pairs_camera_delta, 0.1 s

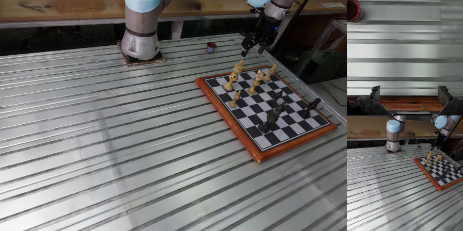R 331 -259 894, -18 61 77, 89 -24 40, 90. Camera 500, 16 -65 -74

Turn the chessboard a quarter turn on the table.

position x=-4 y=+15 z=+15 rotation rx=+0.0 ry=-0.1 rz=+0.1
